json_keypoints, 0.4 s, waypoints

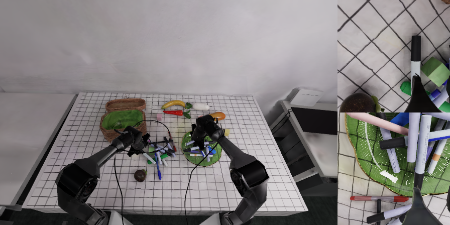R 348 -153 131, 10 3 -99, -97 -23 -11, 33. L 319 138 101, 19 -5 -98, 74 -64 18, 33. Camera -65 10 894, 63 -2 -78, 1 -100 3
{"right": {"points": [335.6, -156.5, 250.7, 373.2, -146.5, 134.2, 322.3, -158.7, 128.6]}, "left": {"points": [296.1, 143.5, 218.5, 338.8, 121.0, 105.5, 299.5, 155.0, 96.2]}}

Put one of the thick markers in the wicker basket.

{"right": {"points": [344.8, -142.3, 238.6, 378.7, -136.0, 120.7, 327.7, -147.0, 117.1]}, "left": {"points": [295.8, 140.5, 216.7, 336.5, 119.0, 102.9, 297.8, 152.5, 94.6]}}
